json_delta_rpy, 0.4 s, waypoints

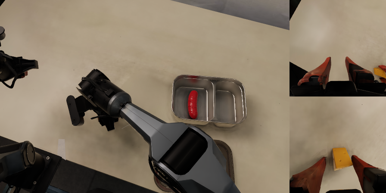R 229 167 27, 16 9 -98, 79 58 18, 65. L 205 404 154, 35 19 -92, 46 -89 -1, 38. Camera -9 -38 720, 41 14 -90, 32 -95 0

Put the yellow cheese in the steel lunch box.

{"right": {"position": {"x": 2.5, "y": 0.0, "z": -1.7}, "rotation": {"roll": 1.1, "pitch": -0.3, "yaw": -0.6}, "grip": 0.64}, "left": {"position": {"x": 0.0, "y": 0.0, "z": 0.3}, "rotation": {"roll": 0.1, "pitch": 0.2, "yaw": 0.0}, "grip": 0.37}}
